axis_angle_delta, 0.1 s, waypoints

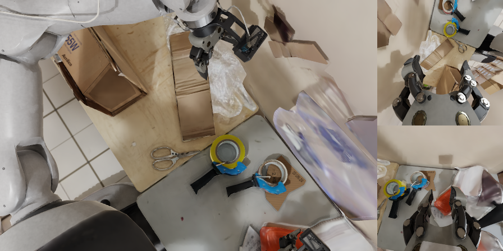R 459 -251 240, 80 11 -59, 14 -99 0, 41. L 489 243 495, 13 -35 -93, -94 -35 0, 91. Camera 255 21 1208, 12 18 -98, 82 -57 0

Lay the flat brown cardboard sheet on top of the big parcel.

right position: 1.7 6.1 -0.2; rotation: 0.97 -0.10 0.24 10.7; gripper: 4.0
left position: 0.0 0.0 0.1; rotation: -0.37 -0.49 0.79 0.7; gripper: 9.0
